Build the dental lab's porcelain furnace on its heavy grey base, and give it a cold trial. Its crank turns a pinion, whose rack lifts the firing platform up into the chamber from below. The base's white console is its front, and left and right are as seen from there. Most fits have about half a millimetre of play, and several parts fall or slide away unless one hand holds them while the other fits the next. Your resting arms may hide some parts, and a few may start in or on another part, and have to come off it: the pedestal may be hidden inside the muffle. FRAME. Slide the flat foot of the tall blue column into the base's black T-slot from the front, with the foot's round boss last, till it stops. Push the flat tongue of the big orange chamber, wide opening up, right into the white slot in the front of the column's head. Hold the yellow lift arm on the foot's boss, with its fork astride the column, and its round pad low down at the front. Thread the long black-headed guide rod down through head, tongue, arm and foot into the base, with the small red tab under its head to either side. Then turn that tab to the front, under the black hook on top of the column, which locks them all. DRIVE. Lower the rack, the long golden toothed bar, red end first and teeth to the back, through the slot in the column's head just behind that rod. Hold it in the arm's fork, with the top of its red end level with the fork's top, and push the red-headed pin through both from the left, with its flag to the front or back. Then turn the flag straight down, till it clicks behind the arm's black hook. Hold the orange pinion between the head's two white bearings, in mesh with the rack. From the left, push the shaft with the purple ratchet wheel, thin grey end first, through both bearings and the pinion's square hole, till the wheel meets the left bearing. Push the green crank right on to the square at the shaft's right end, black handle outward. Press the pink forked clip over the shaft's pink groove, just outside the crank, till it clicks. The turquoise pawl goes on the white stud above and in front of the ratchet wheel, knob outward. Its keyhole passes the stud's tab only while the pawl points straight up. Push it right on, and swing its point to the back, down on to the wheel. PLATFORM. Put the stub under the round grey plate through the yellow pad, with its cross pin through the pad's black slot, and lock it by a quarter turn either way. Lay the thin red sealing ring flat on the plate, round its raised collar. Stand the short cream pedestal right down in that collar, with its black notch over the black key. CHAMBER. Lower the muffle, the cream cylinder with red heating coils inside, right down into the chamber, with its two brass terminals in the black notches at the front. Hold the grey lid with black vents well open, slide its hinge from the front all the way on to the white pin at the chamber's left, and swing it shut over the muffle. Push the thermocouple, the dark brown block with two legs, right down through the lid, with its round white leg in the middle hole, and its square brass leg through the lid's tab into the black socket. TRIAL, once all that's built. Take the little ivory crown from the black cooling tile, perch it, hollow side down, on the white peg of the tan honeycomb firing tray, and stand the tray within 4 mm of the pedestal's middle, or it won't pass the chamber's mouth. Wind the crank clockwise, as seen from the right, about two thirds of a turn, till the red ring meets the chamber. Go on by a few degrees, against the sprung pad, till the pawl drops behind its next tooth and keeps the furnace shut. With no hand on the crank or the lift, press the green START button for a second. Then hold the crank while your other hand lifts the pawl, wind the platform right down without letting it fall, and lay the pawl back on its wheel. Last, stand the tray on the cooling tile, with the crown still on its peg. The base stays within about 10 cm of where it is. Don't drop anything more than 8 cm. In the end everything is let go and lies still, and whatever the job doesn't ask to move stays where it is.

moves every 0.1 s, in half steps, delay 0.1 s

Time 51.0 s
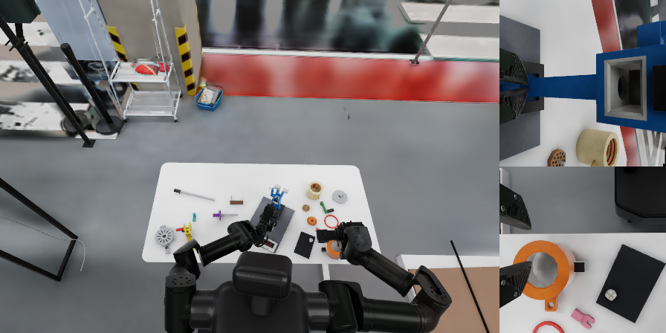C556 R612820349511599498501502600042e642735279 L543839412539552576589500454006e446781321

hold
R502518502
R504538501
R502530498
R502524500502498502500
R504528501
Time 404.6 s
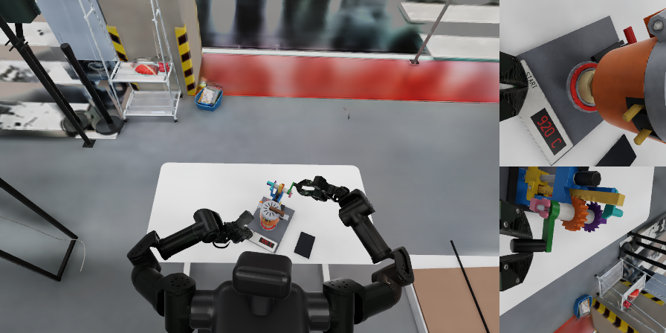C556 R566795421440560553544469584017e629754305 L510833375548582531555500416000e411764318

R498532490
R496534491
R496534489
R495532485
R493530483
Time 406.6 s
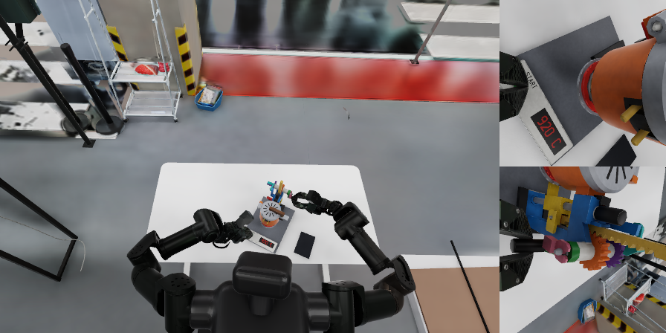C556 R561808411441561553545470584017e630757297 L510833375548582531555500416000e411764318

R488498478
R490496482
R491496485
R491496487
R491494485
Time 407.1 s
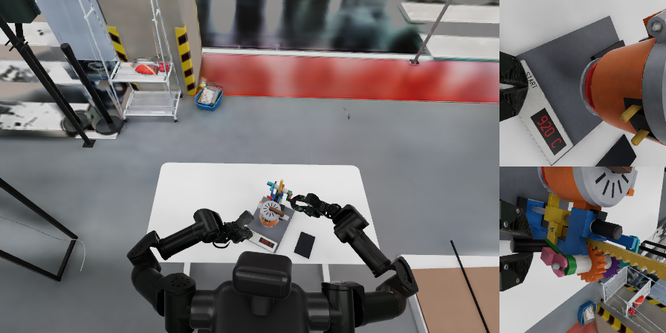C556 R559808407441561553545470584017e631757295 L510833375548582531555500416000e411764318

R491494485
R494494491
R497496495
R497496496
R497496496
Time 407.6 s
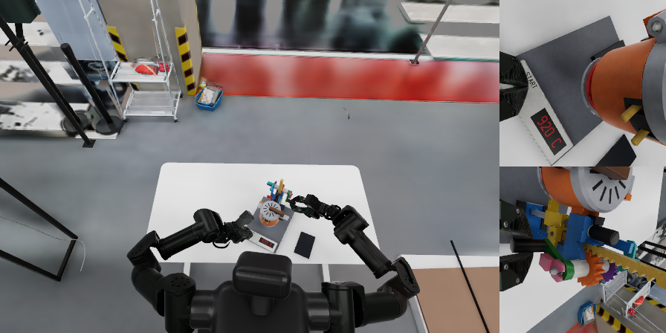C556 R558808406441561553545470585017e632756294 L510833375548582531555500416000e411764318

R497498496
R497498496
R497496496
R497496496
R497498496
hold
R497496495
R494494491
R493492487
R491488485
R493488487
R493486487
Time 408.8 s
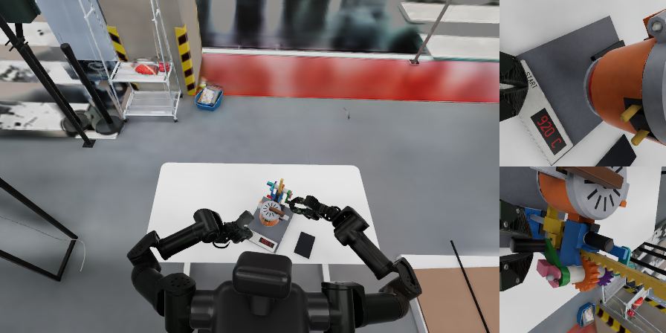C556 R557806403441561552544471585017e632755293 L510833375548582531555500416000e411764318

R494484489
R494484489
R495482493
R495480495
R495478497
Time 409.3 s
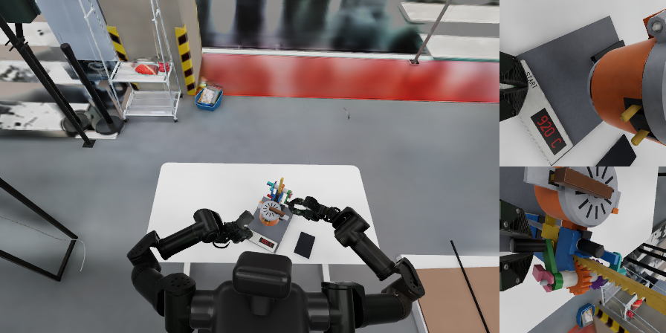C556 R556803401440561552544471585017e634753292 L510833375548582531555500416000e411764318

R494474499
R493470504
R493468507
R492466510
R490462512
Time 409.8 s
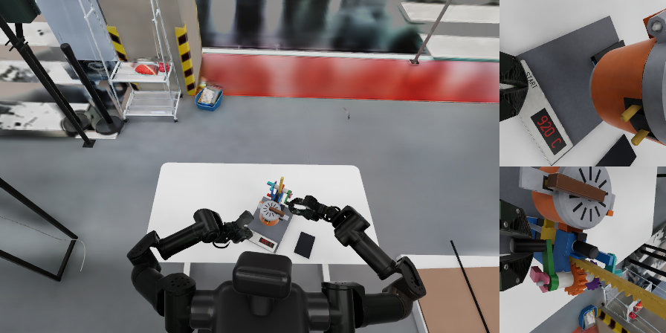C556 R555801399441563551544473585017e634752293 L510833375548582531555500416000e411764318

R491462514506500501490
R491462514507498503490
R491464514509498502490
R491464514509498502490
R491466514509498502490
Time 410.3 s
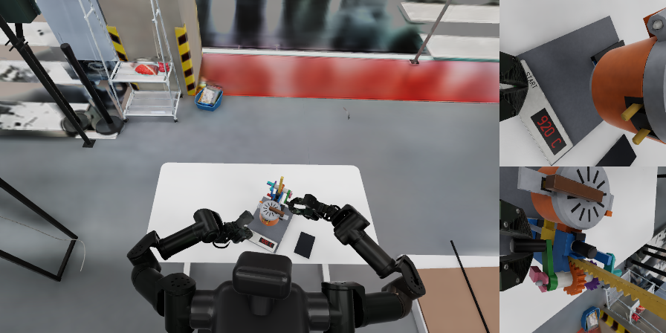C556 R555800399442564550545474586017e634752293 L510833375548582531555500416000e411764318

R493466514509498502490
R493466514509498502490
R493466514509498502490
R492470512509498502490
R494472511507498503490
R494474511507500503490
R494476511507500503490
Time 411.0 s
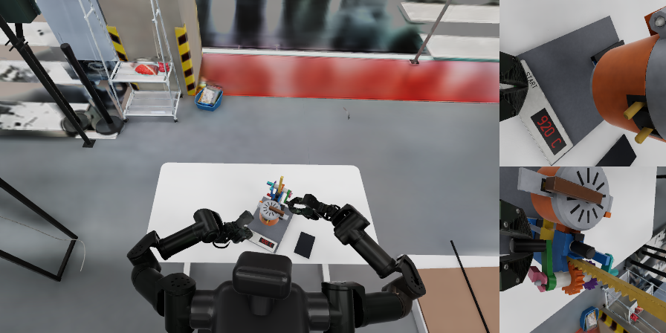C556 R554799399441564550544474586017e634752293 L510833375548582531555500416000e411764318

R494476511507500503490
R498488509507500503490
R501498506507500503490
R501498504
R503506504
R504512501
R506516501
